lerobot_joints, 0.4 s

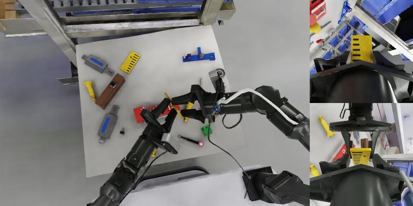R joints 19 85 -62 64 51 21, 291 -22 182, 22 82 -52, 45 39 80, 52. L joints -45 87 -31 -2 -46 54, 301 6 160, 72 -69 -7, 46 40 79, 43. Camera 161 84 750, 27 -6 -96, -19 -98 1
{"right_j1.pos": 19.2, "right_j2.pos": 85.5, "right_j3.pos": -62.0, "right_j4.pos": 64.4, "right_j5.pos": 50.5, "right_j6.pos": 21.1, "right_grip.pos": 62, "left_j1.pos": -45.1, "left_j2.pos": 87.0, "left_j3.pos": -31.5, "left_j4.pos": -2.3, "left_j5.pos": -46.2, "left_j6.pos": 54.2, "left_grip.pos": 51}

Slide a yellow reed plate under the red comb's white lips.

{"right_j1.pos": 16.7, "right_j2.pos": 83.5, "right_j3.pos": -61.9, "right_j4.pos": 63.0, "right_j5.pos": 53.0, "right_j6.pos": 22.5, "right_grip.pos": 73, "left_j1.pos": -44.0, "left_j2.pos": 86.6, "left_j3.pos": -33.1, "left_j4.pos": -2.1, "left_j5.pos": -42.6, "left_j6.pos": 46.9, "left_grip.pos": 0}
